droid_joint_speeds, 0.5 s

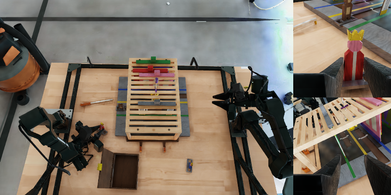R joints -75 19 29 -56 -57 -21, 72 -291 214, 18 91 -37, 90 -30 -30, 30. L joints -54 109 27 -35 -65 -125, -22 255 33, 68 -63 -38, -65 -75 9, 24. Camera -297 12 1047, 41 1 -91, 2 -100 0

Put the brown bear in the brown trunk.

[0.00, 0.00, 0.00, 0.00, 0.00, 0.00, 0.62, -0.01, 0.04, 0.02, -0.03, 0.03, -0.04, 0.50]
